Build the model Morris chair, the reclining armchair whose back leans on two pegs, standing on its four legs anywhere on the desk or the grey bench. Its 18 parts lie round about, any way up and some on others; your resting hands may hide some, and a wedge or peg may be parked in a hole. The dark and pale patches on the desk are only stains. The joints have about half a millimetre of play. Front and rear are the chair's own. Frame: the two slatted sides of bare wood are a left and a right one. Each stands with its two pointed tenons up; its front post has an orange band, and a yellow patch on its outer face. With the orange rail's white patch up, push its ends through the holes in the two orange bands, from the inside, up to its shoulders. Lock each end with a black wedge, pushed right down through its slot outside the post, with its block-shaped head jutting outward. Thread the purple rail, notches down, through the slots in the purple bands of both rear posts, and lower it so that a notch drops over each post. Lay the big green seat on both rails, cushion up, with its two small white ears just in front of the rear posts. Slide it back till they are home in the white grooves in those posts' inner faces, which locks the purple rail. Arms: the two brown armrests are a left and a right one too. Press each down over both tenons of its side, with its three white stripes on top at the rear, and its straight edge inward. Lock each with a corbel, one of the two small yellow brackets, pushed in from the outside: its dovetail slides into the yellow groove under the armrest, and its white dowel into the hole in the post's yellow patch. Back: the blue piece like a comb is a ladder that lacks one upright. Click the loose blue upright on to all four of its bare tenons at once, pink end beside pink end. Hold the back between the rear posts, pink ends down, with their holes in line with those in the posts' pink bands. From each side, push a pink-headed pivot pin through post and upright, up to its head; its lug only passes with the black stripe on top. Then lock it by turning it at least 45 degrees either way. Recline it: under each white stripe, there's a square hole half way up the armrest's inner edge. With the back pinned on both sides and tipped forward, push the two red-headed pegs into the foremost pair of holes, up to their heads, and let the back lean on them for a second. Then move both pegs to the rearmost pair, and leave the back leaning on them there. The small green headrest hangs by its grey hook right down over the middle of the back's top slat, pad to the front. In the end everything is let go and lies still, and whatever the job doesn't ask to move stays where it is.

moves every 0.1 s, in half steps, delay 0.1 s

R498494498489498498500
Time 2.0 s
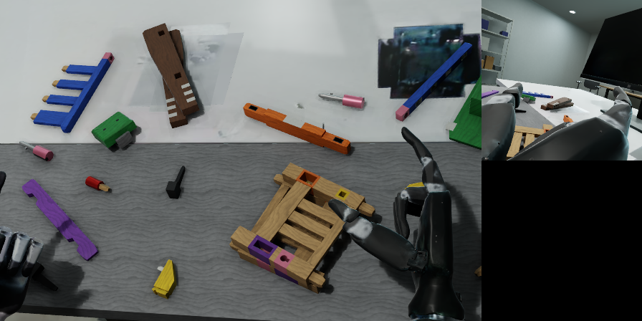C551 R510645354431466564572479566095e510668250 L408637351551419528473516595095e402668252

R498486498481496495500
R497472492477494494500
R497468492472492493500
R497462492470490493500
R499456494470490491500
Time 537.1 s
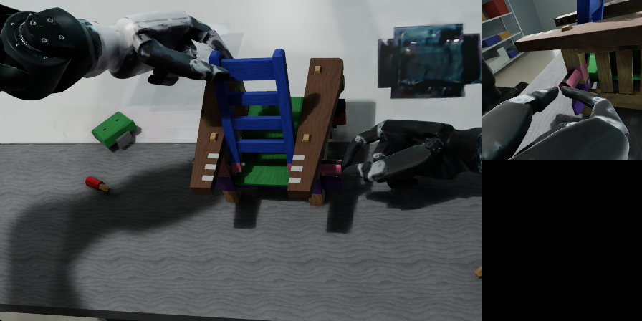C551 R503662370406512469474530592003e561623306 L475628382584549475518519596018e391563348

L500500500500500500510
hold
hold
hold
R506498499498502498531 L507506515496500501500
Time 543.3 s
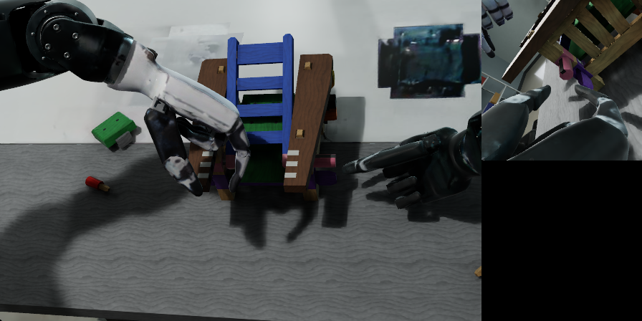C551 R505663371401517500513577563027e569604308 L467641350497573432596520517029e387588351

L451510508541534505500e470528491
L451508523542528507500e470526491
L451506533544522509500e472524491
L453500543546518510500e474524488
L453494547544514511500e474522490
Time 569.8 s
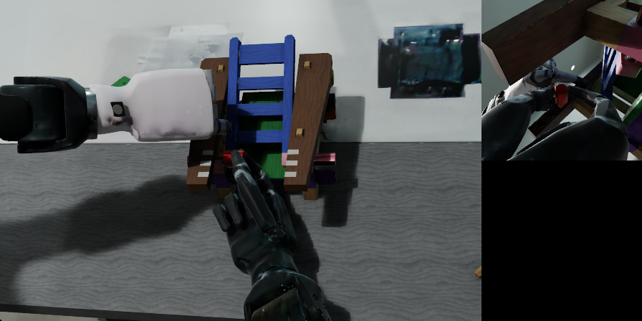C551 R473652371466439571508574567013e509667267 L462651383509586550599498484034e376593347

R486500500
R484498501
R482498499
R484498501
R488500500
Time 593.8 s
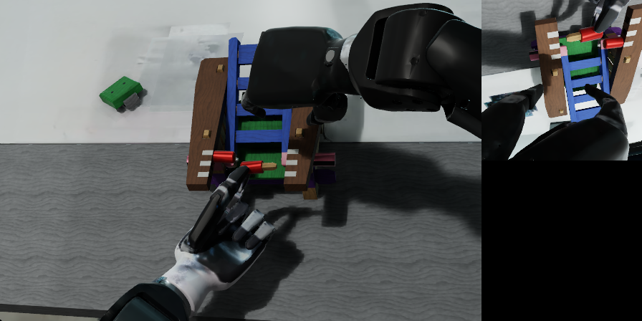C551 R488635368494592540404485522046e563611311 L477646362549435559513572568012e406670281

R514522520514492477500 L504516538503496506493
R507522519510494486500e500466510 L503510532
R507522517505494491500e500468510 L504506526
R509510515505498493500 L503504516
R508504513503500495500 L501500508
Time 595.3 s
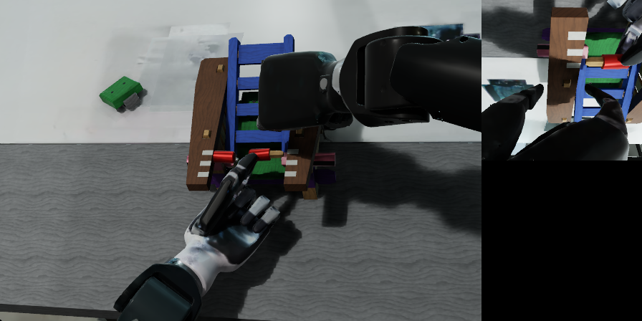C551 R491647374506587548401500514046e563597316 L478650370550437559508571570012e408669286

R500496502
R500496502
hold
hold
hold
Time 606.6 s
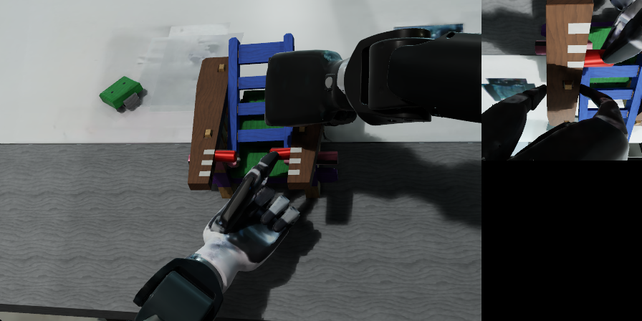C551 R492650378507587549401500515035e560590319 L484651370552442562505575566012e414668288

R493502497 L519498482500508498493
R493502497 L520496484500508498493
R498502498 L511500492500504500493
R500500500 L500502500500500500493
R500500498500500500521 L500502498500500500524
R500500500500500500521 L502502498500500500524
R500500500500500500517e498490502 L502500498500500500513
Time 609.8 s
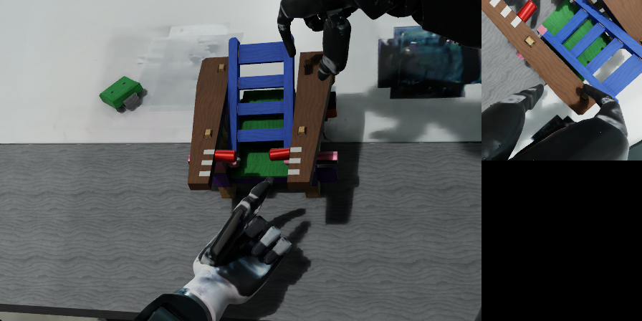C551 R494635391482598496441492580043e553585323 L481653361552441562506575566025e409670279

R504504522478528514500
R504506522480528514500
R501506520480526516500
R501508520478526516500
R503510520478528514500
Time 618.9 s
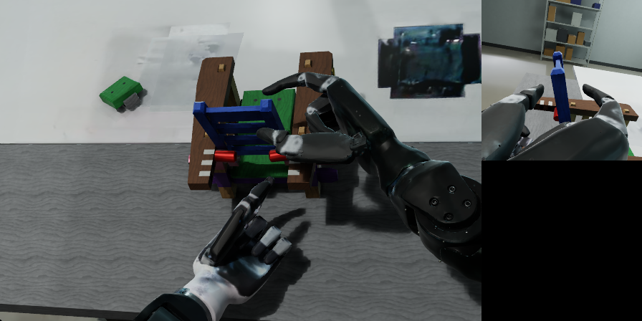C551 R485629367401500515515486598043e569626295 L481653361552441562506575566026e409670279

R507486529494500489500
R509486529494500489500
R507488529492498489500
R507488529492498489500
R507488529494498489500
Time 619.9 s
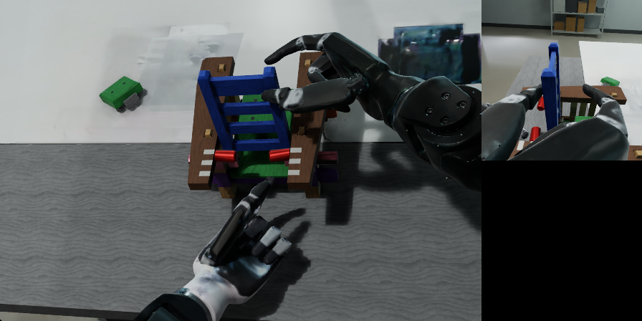C551 R487628379403521510510499599043e568612305 L481653361552441562506575566026e409670279

R505496542487496484500
R505500552484496480500
R504502560482496477500
R503506562480496475500e452420563
R499508563481496473500e440418565
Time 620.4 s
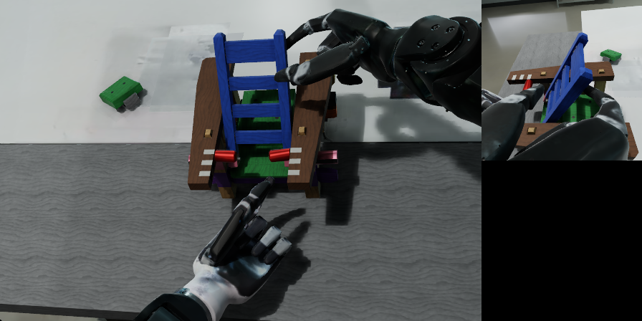C551 R489632390408538502508515598043e562603314 L481653361552441562506575566026e409670279

R501512563483494470500
R496514562481494473500
R495518552483494474500
R491520542486496478500e412468545
R489516532489496484500e421474536
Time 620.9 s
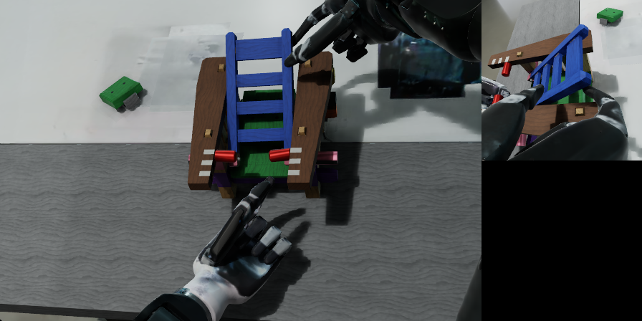C551 R491640402418557488509533594043e546592327 L481653361552441562506575566026e409670279

R491512528493496485500
R490506522496496489500
R491508518494496491500
R492508514497498492500
R492508514499500492500
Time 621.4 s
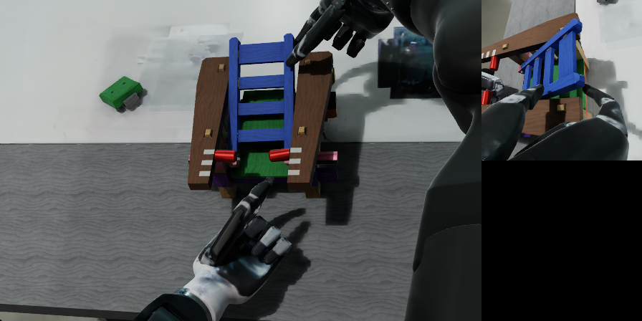C551 R491645407425563481511540591043e532591333 L481653361552441562506575566026e409670279

R510488510
R529470513
R538458510509492494500
R539456505515486491500
R526464498518482489500
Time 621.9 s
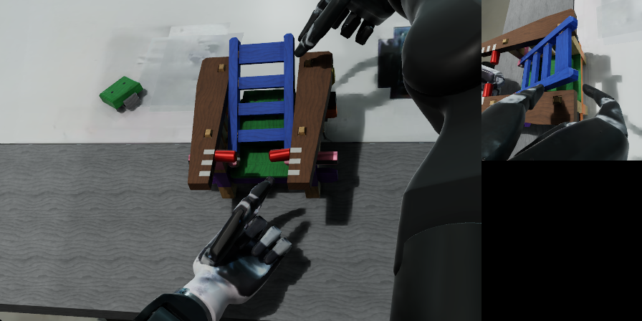C551 R495642408428566478508539592043e528590334 L481653361552441562506575566026e409670279

R515474493520480486500
R508480486518478487500
R506482487518480489500e529458491
R506484489516482489500e523460490
R508484488514484487500
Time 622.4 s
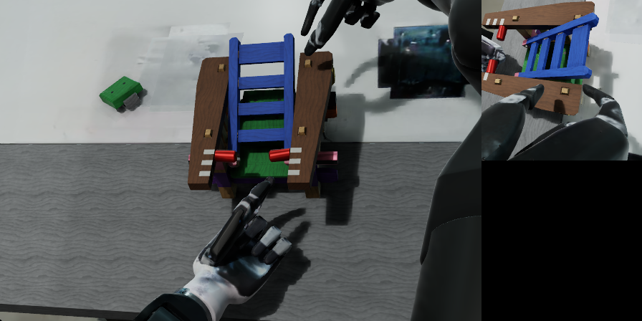C551 R496639405440577477494525597043e535583332 L481653361552441562506575566026e409670279

R503482491517484491500
R502484489515484491500
R504488489514484489511
R504488489516482489511
R502486487516480489505
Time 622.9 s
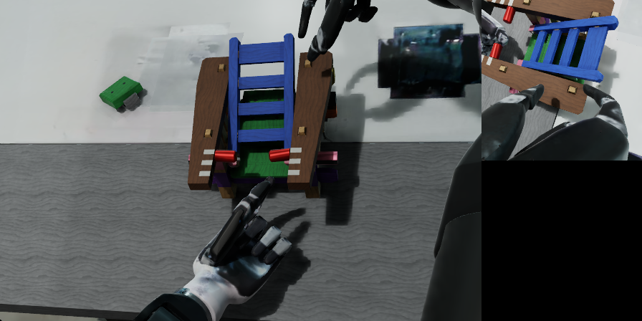C551 R495637401451584478482515597044e539577330 L481653361552441562506575566026e409670279

R502486487516480489500
R502486487518480489500
R501488484520478488500
R501488482520474486500
R501488482520474486500
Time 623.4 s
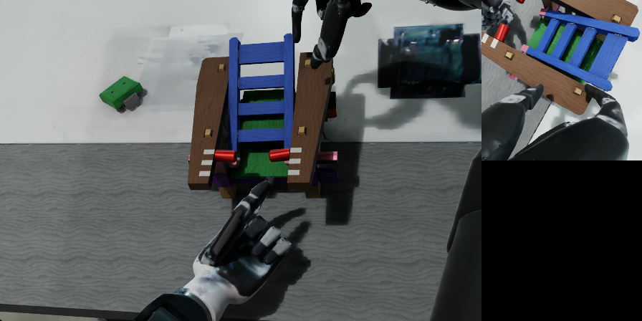C551 R495636397465592483464503593045e542573328 L481653361552441562506575566026e409670279

R501490482522474486500
R501492480522474486500e522486486
R501494480520476486500e522490488
R499494480518476489500
R501498480518476487500
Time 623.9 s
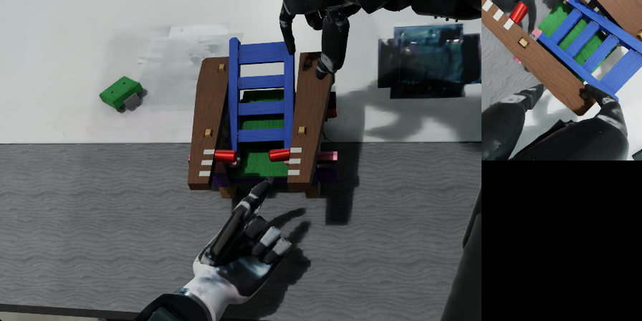C551 R494637392481598494442494581045e545569326 L481653361552441562506575566026e409670279

R497496482520476486500
R499500480520474486500
R498502478520474486500
R501502480520476486500
R501502482520476486500e515496491
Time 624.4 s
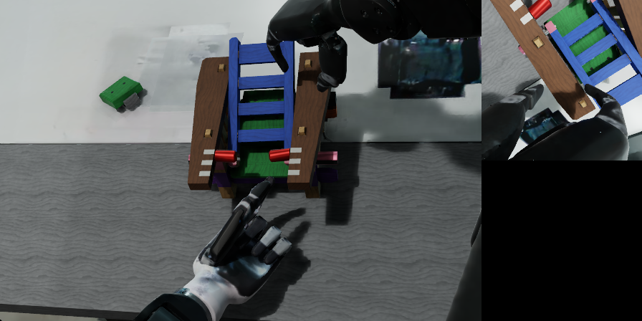C551 R493638386494599509424489564046e547566325 L481653361552441562506575566026e409670280

R501504482520476486500e515498491 L502498512
R501506482518478489500 L506498523504500497500
R500510478518476487500 L509496529506500497500
R500512478520476484500 L507494531506498497500
R500512478518476487500 L507492527506498497500
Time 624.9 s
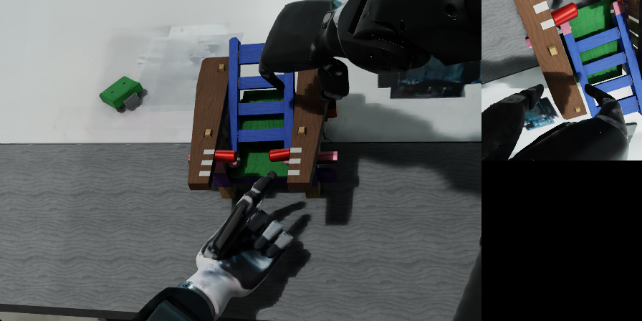C551 R492641381503596528410491543046e549565323 L482654364552440561506574567026e410669282

R499510480516478489500 L508492523
R502504489509488494500 L507492515
R503504491507490495500 L505492507e512500498
R505506493511486492500 L503494504e511500494
R503508491509488494500 L502496502
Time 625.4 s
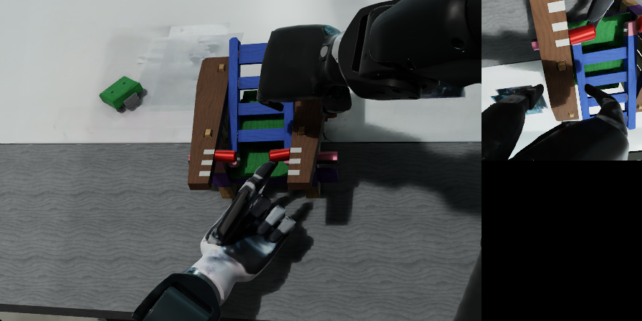C551 R491644378506592539404495527046e549565323 L482653368551438560506572569026e412669284

R503508491509488494500
R503508491509486494500
R503508491507488495500
R501508494508490497500e510510496
R501506496504496499500e510510496
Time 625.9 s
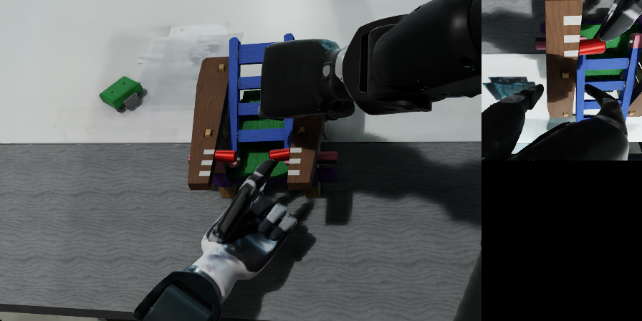C551 R492645376506587548401499515046e549565323 L483652368551438560506572569026e413669284

R503504495
R504498499
R504498501
R504498501
R504498501
hold
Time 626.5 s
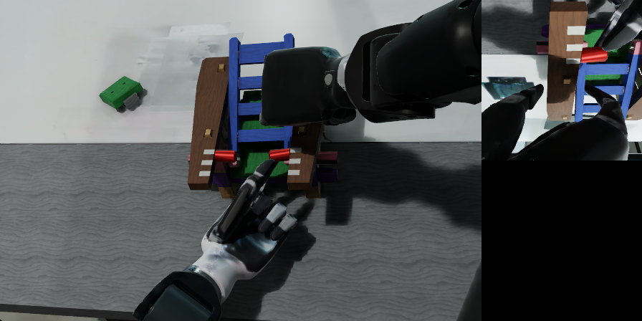C551 R492646375505587549401499514046e550567323 L483652368551438560506572569026e413669284

hold
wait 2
R501510506
R500520510500498498500
R499520508
R496518503
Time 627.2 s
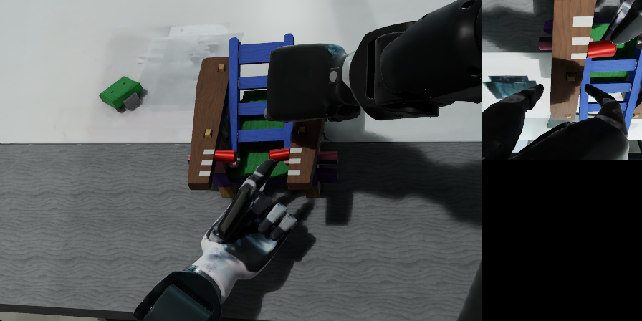C551 R493647377506587550401498515046e550568323 L483652368551438560506572569026e413669284

R497518505
R498514502
R496510499 L503498504
R495506497 L507494507
R495504497 L510492509
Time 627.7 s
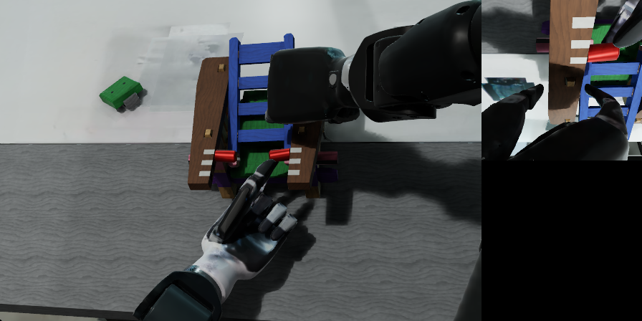C551 R493649378506587549401498515046e549570324 L483652368551438560506572569026e413669284

R495502497 L510488509
R495502497 L508488511502502500500
R497502496498498500460 L506490509502502500472
R498502498500500500460 L503494506502500500472
R500500500500500500470 L502496502500500500493
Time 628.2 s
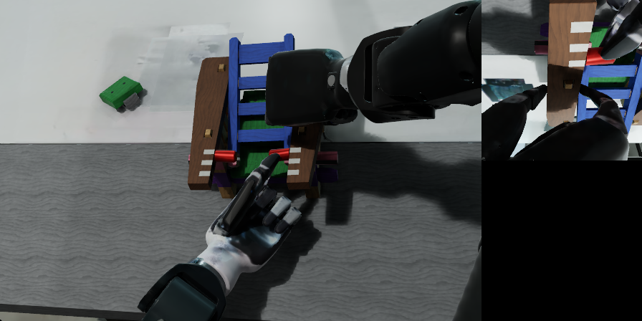C551 R492650378505587549401498514035e549570324 L484651369551438559507572569012e414668286

R500500500500500500470 L502496502500500500493
R500500502500500500470 L500496502500500498493
R500500500 L502496502
L502496502
L502496502
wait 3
L498500500
L494502501
L490502502
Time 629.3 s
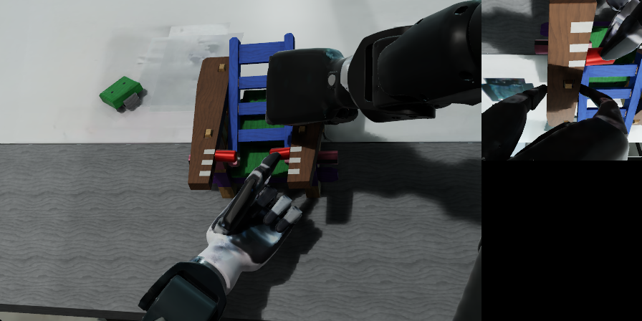C551 R492650378506587549401499514035e549570324 L485651370551438560507572569012e414668286

L486502502
L484502503
L484502503
L480502503
L478502504
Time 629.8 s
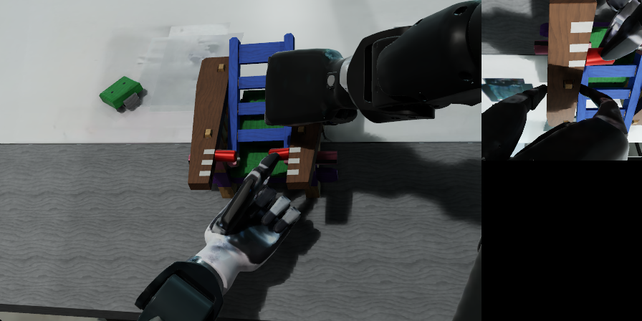C551 R492650378505587549401498513035e549570324 L484651370552438559508572569012e413668287

L474502504
L473502507
L473502507
L470502505
R504502499 L473502507
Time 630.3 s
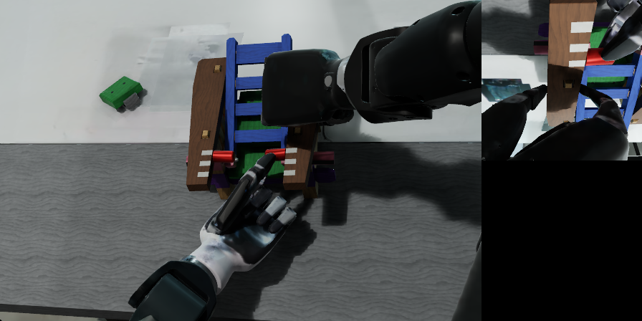C551 R491649378504587549401497512035e549570325 L483651369553438558509572569012e412669287

R506502501 L475502506500494502493
R506502501 L477502508500494502493
R507502503 L477502508502494500493
R509502503 L479502508502494500493
R508502501 L477502508500494500493
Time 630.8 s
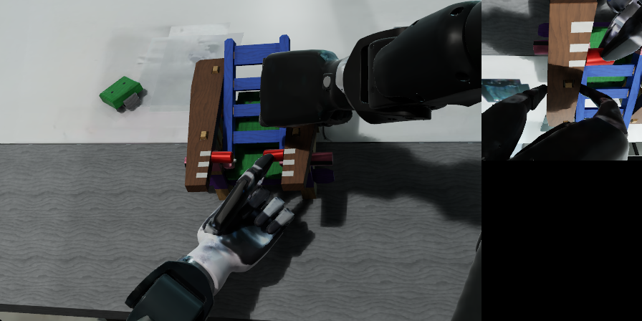C551 R491649377503587549401497512035e549570325 L483651369553438558509572569012e411669287

R506502501 L477504508500494500493
R507502503 L477502508500494500493
R506502501 L477504508500490500493
R506502501 L477504510502488500493
R506502501 L477504510502488500493
R506502501 L477504510500488500493
R504502501 L475504510500488500493
R504502501 L475504510500490500493
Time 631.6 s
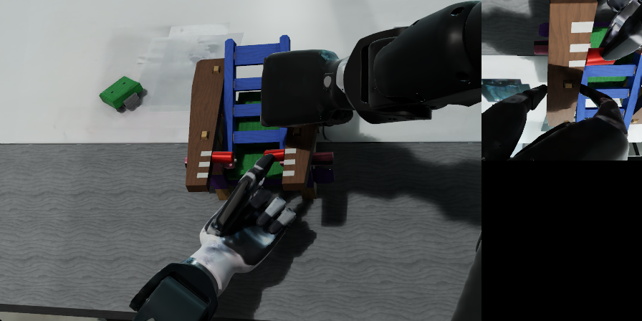C551 R491649378504587549401498512035e549570325 L483651369552438559508572569012e412669286

L475504510500492500493
L475504510500492502493
L475504510500492502493
L483502507
R497500496 L496502501
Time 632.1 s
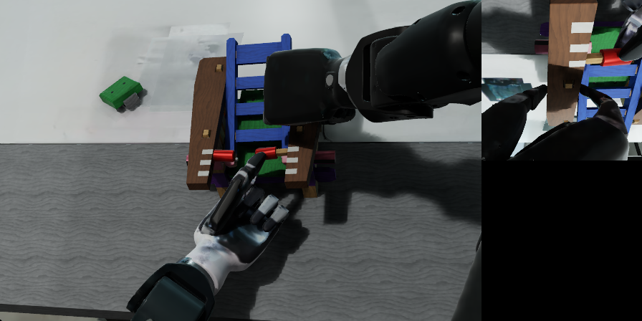C551 R492650378505587549401498513035e549570325 L479651371549438561505572569012e412669285

R497500496 L509504492
L509502492
L507502495
L506502497
hold
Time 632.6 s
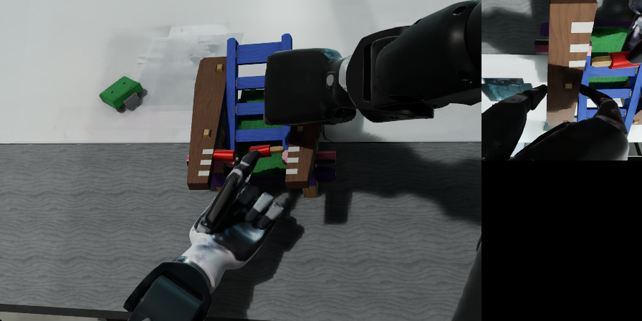C551 R492650378505587549401498513035e549570325 L479651371548438562504572570012e412669285

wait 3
L500500486498502502493
L498500474495504505493
L498500476496502503493
L497500482496502503493
L497502484
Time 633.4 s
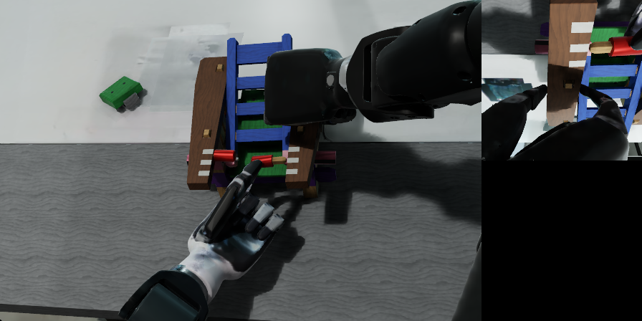C551 R492650378505587549401498513035e549570325 L479651367551441562503574568012e411669283

L497498484496502503493
L498502486
L498500486
L498500486496502503493
L498500486
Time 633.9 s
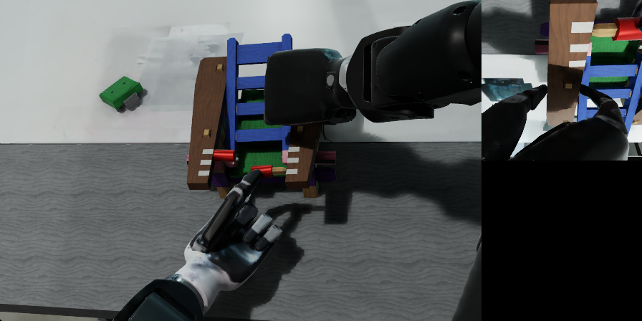C551 R492650378505587549401498513035e549570325 L479651364553443563503575566012e410670281

L497498492
L499502496
hold
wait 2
L498498502498502498493
L498496502496502499493
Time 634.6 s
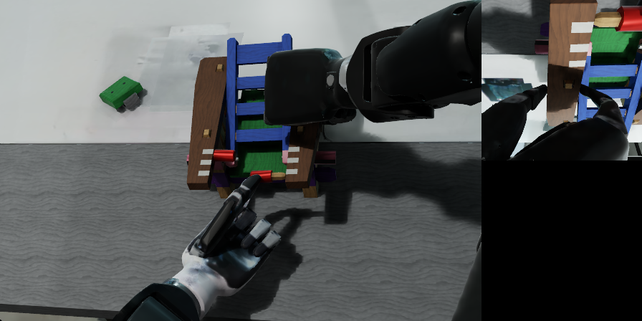C551 R492650378505587549401498513035e549570325 L479651362554444563503576565012e409670280

L501496504
L505496503
L507496503
L506496501
L506494501
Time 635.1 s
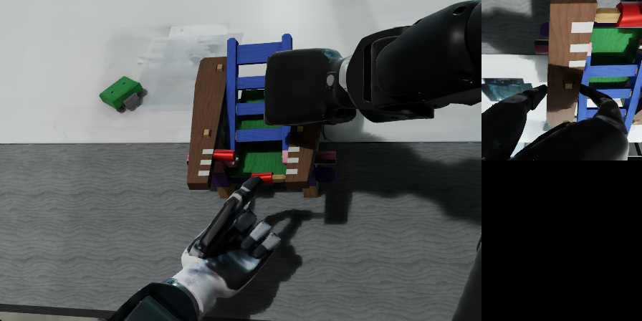C551 R492650378505587549401498513035e549570325 L479652362555446563503577564012e409670280

L509496503
L507496503e513500496
L504494501e513500496
L504494499
L506496499
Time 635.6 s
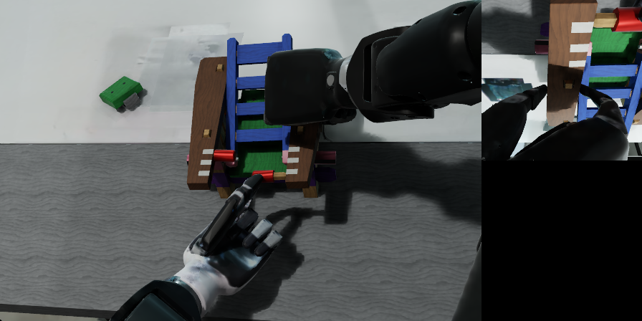C551 R492650378505587549401498513035e549570325 L479652363555446564502577563012e411670280

L506496499
L504494499
L504496499
L504498499
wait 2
L502496498
L499496496
L499494496
L499494496
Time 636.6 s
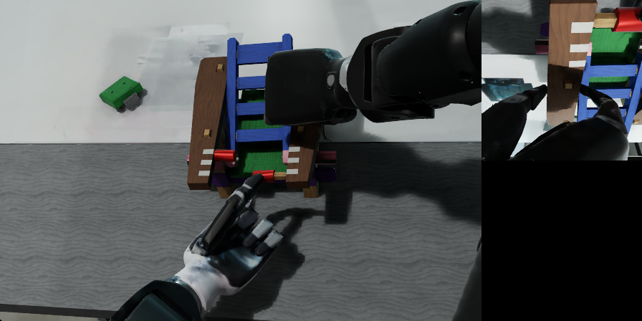C551 R492650378505587549401498513035e549570325 L480651362555446564503577563012e411670280

L496498501
hold
L496498501
L496498501
hold
hold
